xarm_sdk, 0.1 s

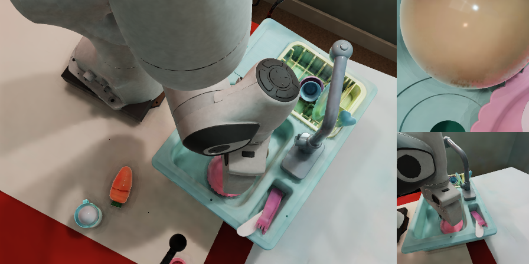R 256 -66 65, -11 -19 -98, 47 -88 11, 0. Camera 300 -257 828, -14 25 -96, 87 49 0
arm.set_servo_cartesian([255.8, -65.7, 65.2, 173.4, 10.8, 27.0])
arm.set_gripper_position(0)

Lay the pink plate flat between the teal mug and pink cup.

arm.set_servo_cartesian([257.2, -66.4, 72.0, 173.7, 9.9, 28.6])
arm.set_gripper_position(272)
